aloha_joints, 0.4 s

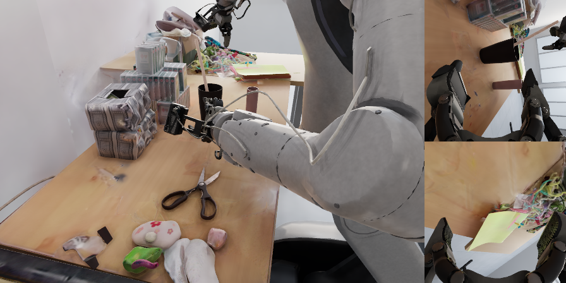R joints -93 39 79 -114 -9 -11 48, 376 -493 254, 26 -30 -92, 69 -61 39, 116. L joints 77 -38 -30 -117 -8 -5 8, 311 20 155, 57 -80 -21, -18 -37 91, 72. Camera 132 714 484, 18 -85 -50, -98 -22 1
[1.335, -0.662, -0.523, -2.043, -0.141, -0.080, 0.131, 0.60, -1.620, 0.684, 1.374, -1.982, -0.149, -0.186, 0.842, 0.96]

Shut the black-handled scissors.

[1.378, -0.585, -0.627, -2.216, -0.624, 0.382, 0.169, 0.62, -1.620, 0.684, 1.374, -1.982, -0.149, -0.186, 0.842, 0.97]
